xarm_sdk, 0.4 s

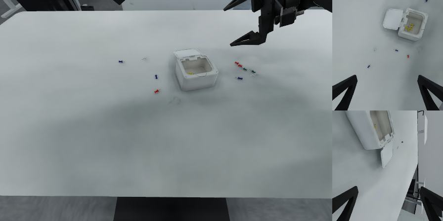R 618 -164 98, -3 87 -49, 19 49 85, 100. L 519 129 214, 19 -35 -92, -87 -50 1, 98. Base. Camera 216 23 288, 51 1 -86, 1 -100 -1
right.set_servo_cartesian([618.4, -164.5, 98.2, 120.0, -10.5, 176.0])
right.set_gripper_position(846)
left.set_servo_cartesian([519.4, 128.8, 213.7, 179.2, -23.1, -59.6])
left.set_gripper_position(836)
base.move(0.0, 0.0, 0.0)

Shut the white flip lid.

right.set_servo_cartesian([623.4, -120.8, 86.9, 115.7, -4.4, 186.1])
right.set_gripper_position(850)
left.set_servo_cartesian([510.5, 132.3, 230.6, 179.7, -24.5, -60.0])
left.set_gripper_position(849)
